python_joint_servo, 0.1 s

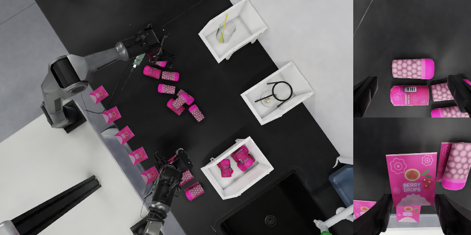R joints 35 99 -61 5 64 34, 222 -122 58, -11 0 -99, 1 -100 0, 53. L joints -5 124 -99 5 66 -43, 447 276 61, 9 8 -99, 59 -81 -1, 91. Camera 336 -26 935, 4 6 -100, 82 -57 0
right.servo_j([0.613, 1.719, -1.066, 0.081, 1.110, 0.589])
right.gripper.move(0.053)
left.servo_j([-0.082, 2.158, -1.724, 0.081, 1.156, -0.743])
left.gripper.move(0.091)

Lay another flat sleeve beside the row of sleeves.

right.servo_j([0.604, 1.754, -1.127, 0.100, 1.154, 0.581])
right.gripper.move(0.049)
left.gripper.move(0.093)
